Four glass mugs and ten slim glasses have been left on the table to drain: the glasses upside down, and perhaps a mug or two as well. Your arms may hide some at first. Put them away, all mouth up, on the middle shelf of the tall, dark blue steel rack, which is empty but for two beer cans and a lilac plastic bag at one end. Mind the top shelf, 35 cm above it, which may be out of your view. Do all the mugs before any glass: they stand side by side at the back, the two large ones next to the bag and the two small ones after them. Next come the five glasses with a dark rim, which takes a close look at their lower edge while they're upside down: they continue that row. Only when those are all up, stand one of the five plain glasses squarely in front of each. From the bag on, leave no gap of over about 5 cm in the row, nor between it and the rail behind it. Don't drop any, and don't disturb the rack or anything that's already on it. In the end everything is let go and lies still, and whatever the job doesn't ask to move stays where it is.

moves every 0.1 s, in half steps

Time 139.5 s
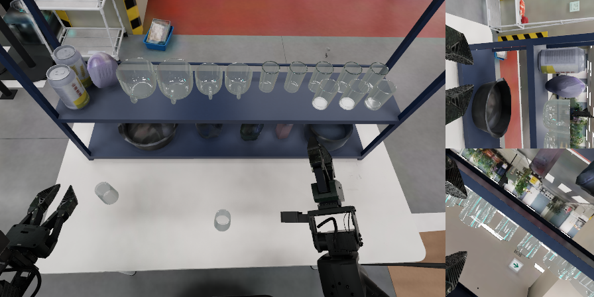C560 R565643341492484598449416482071e610637206 L405660314510526596599500489028e423639169

R436566420482464598511
R428564419474466596513
R428562419467468595509
R422560417457472591510
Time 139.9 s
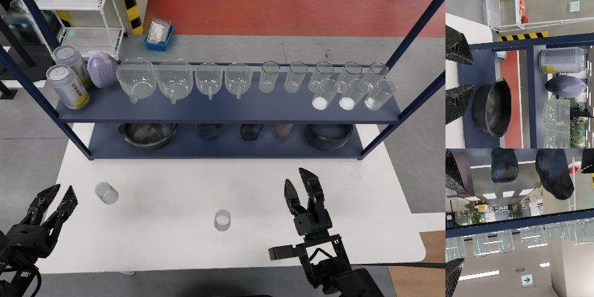C560 R550657325476493597522403499085e611633194 L405660314510526596599500489028e423639169

R418562416450478588507
R411560413442486584507
R406564412435492581505
R402558414431500576500
